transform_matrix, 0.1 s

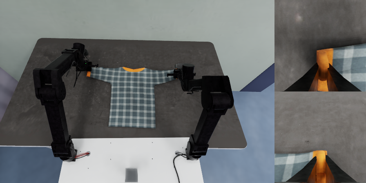R 499 -302 38, 82 0 -57, 0 -100 0, 12. L 511 287 39, 36 -1 -93, -4 -100 -1, 11. Camera -98 -17 832, 49 -2 -87, -1 -100 1
right matrix: 0.572 0.001 0.821 0.499 -0.003 -1.000 0.003 -0.302 0.821 -0.005 -0.572 0.038; gripper: 0.012
left matrix: 0.932 -0.036 0.361 0.511 -0.036 -0.999 -0.008 0.287 0.361 -0.006 -0.932 0.039; gripper: 0.011

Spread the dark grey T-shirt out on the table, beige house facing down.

right matrix: 0.576 0.010 0.817 0.505 0.001 -1.000 0.012 -0.299 0.817 -0.006 -0.576 0.030; gripper: 0.000
left matrix: 0.944 -0.036 0.329 0.512 -0.036 -0.999 -0.008 0.285 0.329 -0.004 -0.944 0.028; gripper: 0.000
